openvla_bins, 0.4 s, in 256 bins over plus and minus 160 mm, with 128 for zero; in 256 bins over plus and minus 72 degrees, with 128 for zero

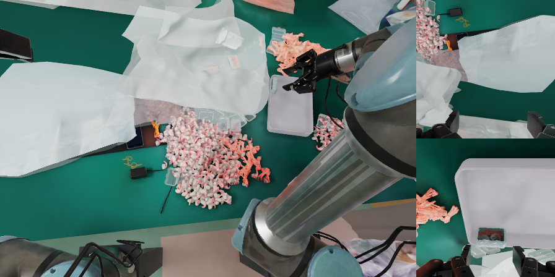R 260 -196 838, -65 14 75, -16 94 -31, 59. L -328 -131 401, -7 -13 99, -100 4 -6, 88. Camera 771, 4 -36 -93

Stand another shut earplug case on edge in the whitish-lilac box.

194 135 122 105 167 131 172 128 128 128 128 128 128 255
